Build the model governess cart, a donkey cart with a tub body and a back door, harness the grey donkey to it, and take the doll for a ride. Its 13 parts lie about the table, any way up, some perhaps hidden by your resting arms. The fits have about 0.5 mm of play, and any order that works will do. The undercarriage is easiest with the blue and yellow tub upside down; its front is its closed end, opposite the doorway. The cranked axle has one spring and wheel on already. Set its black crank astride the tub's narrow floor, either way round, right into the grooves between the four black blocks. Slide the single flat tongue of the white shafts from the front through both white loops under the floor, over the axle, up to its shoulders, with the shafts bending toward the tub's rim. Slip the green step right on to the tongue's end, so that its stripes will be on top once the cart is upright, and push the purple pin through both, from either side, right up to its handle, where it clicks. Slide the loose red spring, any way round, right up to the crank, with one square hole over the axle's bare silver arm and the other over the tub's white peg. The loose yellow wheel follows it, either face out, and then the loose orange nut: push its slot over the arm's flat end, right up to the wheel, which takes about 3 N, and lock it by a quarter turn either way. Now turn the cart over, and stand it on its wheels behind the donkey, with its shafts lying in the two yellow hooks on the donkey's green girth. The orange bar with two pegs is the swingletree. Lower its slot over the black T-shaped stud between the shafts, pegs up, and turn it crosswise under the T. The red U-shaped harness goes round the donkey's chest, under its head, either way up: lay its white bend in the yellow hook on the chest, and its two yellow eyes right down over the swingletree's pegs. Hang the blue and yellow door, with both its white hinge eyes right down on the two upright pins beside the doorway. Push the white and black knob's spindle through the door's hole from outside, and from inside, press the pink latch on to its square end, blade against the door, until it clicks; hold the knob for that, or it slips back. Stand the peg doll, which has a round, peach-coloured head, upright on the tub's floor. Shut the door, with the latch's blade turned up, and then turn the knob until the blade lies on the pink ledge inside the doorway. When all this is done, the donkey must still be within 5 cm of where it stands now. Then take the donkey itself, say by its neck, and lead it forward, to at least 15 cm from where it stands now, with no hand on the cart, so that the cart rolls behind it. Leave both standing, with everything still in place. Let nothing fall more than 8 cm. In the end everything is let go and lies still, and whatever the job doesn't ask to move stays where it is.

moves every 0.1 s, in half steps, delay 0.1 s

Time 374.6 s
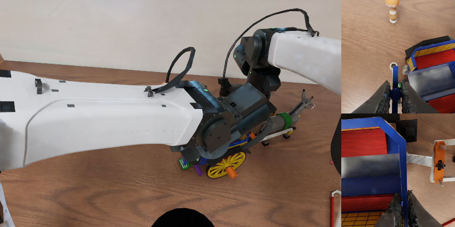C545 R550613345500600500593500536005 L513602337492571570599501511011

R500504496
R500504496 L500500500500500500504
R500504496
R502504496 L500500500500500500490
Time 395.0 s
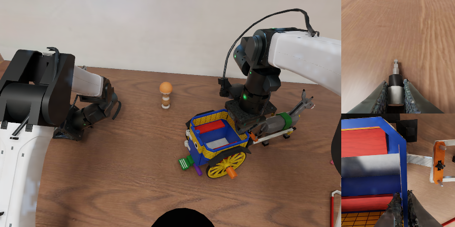C545 R551613345500600500593500536005 L412640363414551496495500600016

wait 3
L500482500
L500466500
L500430500
L496394504503502506500
L515374507508506495500
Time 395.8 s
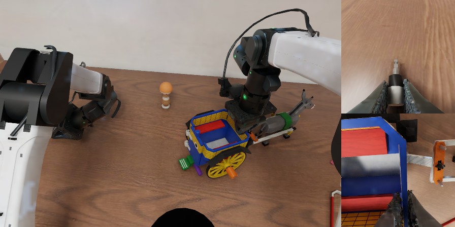C545 R551613345500600500593500536005 L413637361416554493494503600016

L532372503510510483500
L548408493507514469500
L561444490502518462500
L574480476493522452500
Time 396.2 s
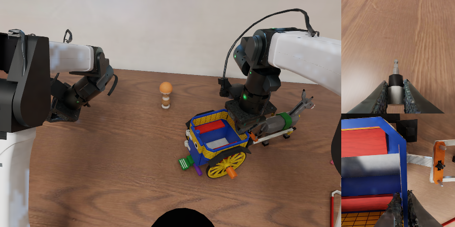C545 R551613345500600500593500536005 L418619362424565499495495600016

L583504464488526445500
L593510461492534439500
L598508460495540434500
L600508458497548434500
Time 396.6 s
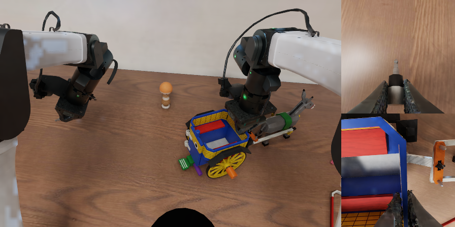C545 R551613345500600500593500536005 L429617359445583507502493600016

L600510454499554434500
L602514452504560435500
L602514452506564435500
L601512450510568439500
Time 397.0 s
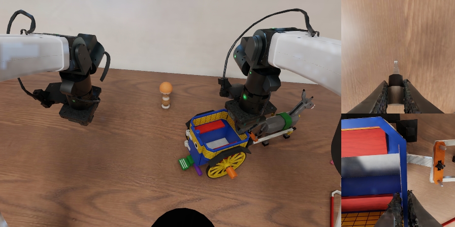C545 R551613345500600500593500536005 L448617355489596524522479595016

L603512449514572440500
L601510448518574442500
L599510448522574441500
L599508446526576443500
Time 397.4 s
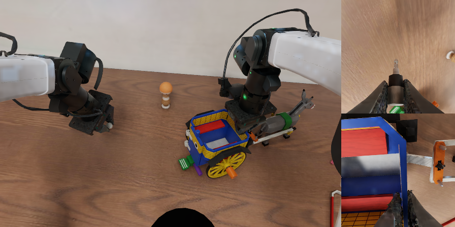C545 R551613345500600500593500536005 L465617350531589533541456580016

L601506444531578445500
L601506442535578446500
L600504438537578446500
L600506434539580446500
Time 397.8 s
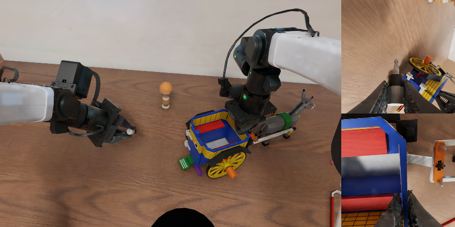C545 R551613345500600500593500536005 L480615346568566532547427550016

L601516430539582448500
L601524424537582450500
L599522422539580450500
L593518424541578450500
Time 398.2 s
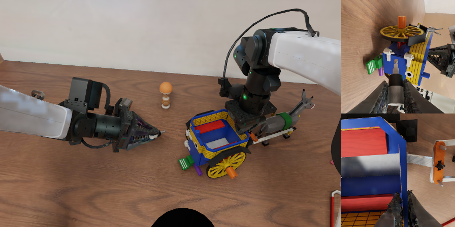C545 R551613345500600500593500536005 L497613341593535514534406507016

L589520423539578450500
L556522436519554468500
L524520455499532486500
L504510481494512497500
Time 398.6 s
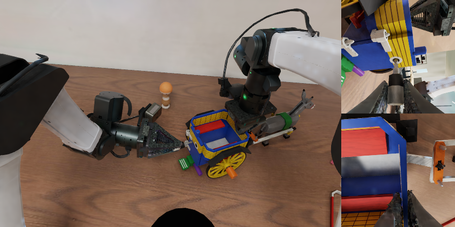C545 R551613345500600500593500536005 L510614332598511485507403477016

L503510494
L504514498
L504516500
L504516500
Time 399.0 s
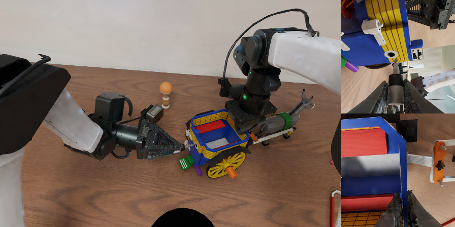C545 R551613345500600500593500536005 L510614331598509481505403478016

L504512500
L502506502
L500502504
L500502504
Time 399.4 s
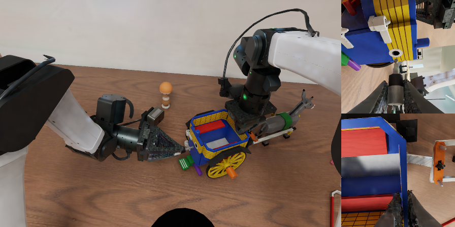C545 R551613345500600500593500536005 L510615331598509481505402479016

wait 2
L506502503504498502500
L513502505504496502500
L511502505504496502500
L504504504
L500504502
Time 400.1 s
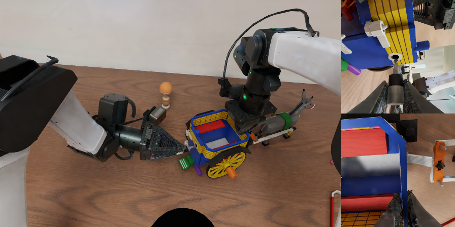C545 R551613345500600500593500536005 L512615331598510482506403476016

hold
L504502502
L508500503
L508500503
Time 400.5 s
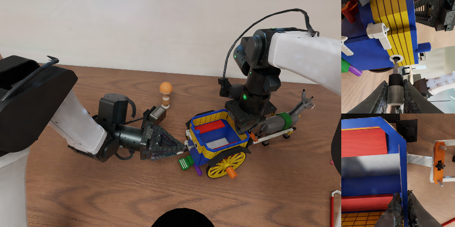C545 R551613345500600500593500536005 L512616331598511483506403476016

L504500504
hold
hold
hold
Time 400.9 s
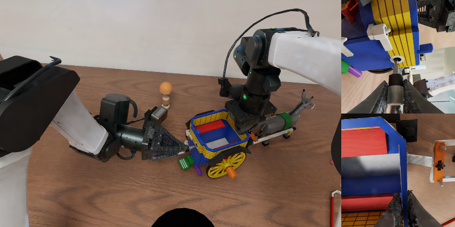C545 R551613345500600500593500536005 L513616332598511483507403477016

L502498502
L504498504
L508498503
L513500505
L515500505
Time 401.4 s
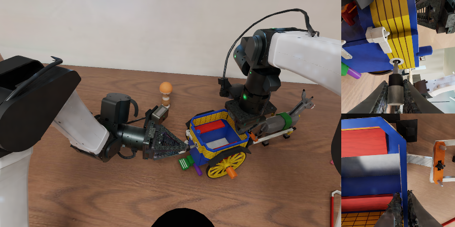C545 R551613345500600500593500536005 L513615332598511483506403477016

L515500505
L515500505
L513500507
L513502507
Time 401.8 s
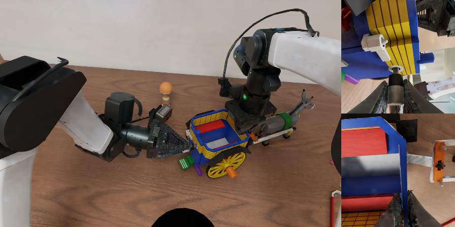C545 R551613345500600500593500536005 L516615333598511483506403476016

L515502505
L510502503
L504502502
hold
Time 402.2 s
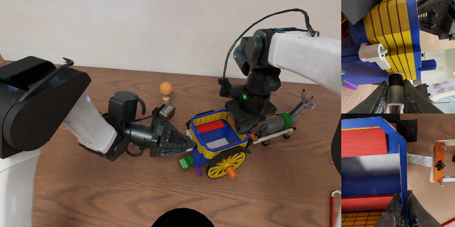C545 R551613345500600500593500536005 L518615334598511483506403477016

hold
R500502500500500500518
R500502500500500500518
R500498502502500500510
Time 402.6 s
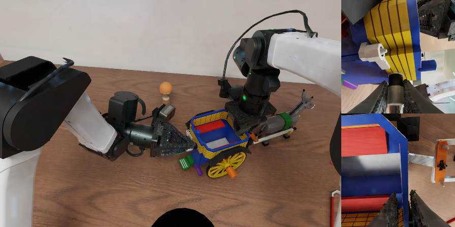C545 R551615344500600498593500536017 L518615334598511483507403477016

R500488504
R500488504
R500488502
R498488502
R500488500
R500476500
R500462500
R502430504506502499500
R506400516512504501500
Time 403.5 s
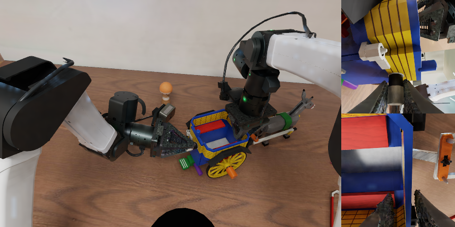C545 R551614342501600494593501536022 L518615334598511483507403477016

R536414520534520495500
R566442517549536487500
R600468500554552480506
R619488486552564477506
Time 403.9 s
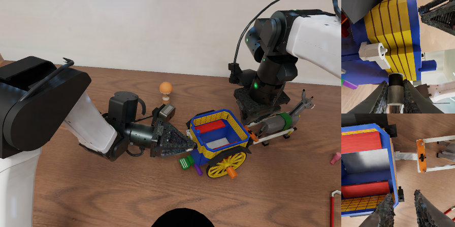C545 R555602345502599513596494527024 L518616334598511483507403477016

R625498479550570477506
R626498477550572479500
R629496479554574480505
R626494477557576482500
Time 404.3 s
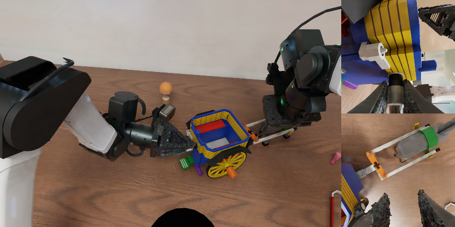C545 R573601343520589541598483491031 L518616334598511483507403477016

R626496473555576484505
R626498471555576486500
R620510472551570491500
R611520469547564491500
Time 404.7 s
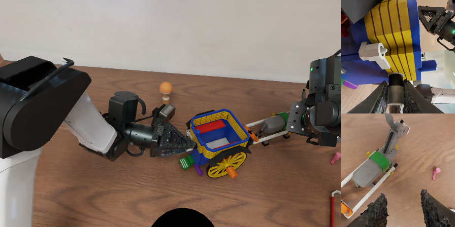C545 R591601341543569558587487452037 L518616334598511483507403477016

R605544467538556494500
R601562468532548495500
R592598471516534498500
R577632470500522502500
